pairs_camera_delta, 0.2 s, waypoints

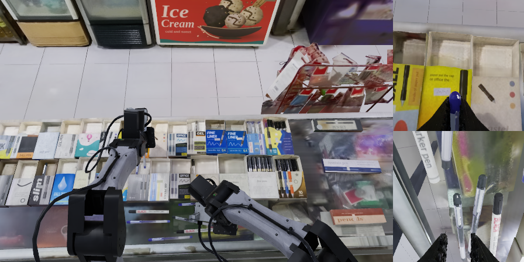R 99 277 849, 19 46 87, 11 -89 44, 22. L -189 12 962, -6 -15 99, 100 -6 5, 8. Camera 934, 1 -48 -88

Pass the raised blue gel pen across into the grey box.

R: position x=-5 y=+4 z=+16 rotation rx=+0.3 ry=-0.6 rz=-0.1 grip=-1 | L: grip=-8
